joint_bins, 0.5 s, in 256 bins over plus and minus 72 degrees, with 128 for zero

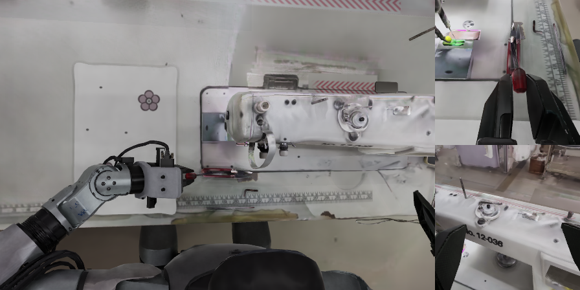R joints 26 -64 -110 -24 79 80 54, 170 -272 308, 87 41 -28, 41 -91 -3, 82. L joints -11 91 -31 -37 -46 -1 -37, 151 63 61, 3 -86 -51, -100 -3 -1, 12. Camera 207 118 752, 1 -15 -99, 5 -99 15

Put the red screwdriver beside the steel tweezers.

128 128 128 128 128 128 128 255 124 115 118 119 139 144 137 0
